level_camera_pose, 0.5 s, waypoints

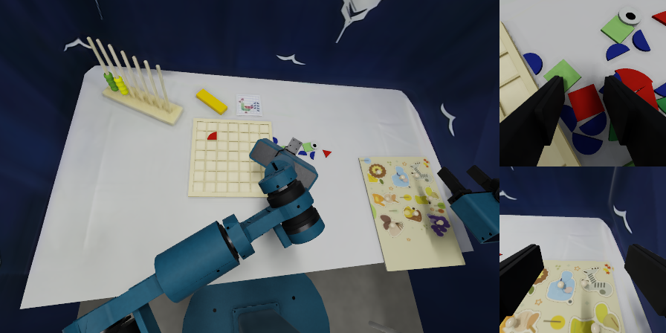R 541 454 189, -10 37 92, 99 1 10, 72. L 167 566 258, 29 82 49, 85 1 -52, 34. Camera 583, 11 92 37, 99 -12 0
R635614297490537592599501510072 L542642314529582549585501448034

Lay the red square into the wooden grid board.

L542641314529582549586500448023
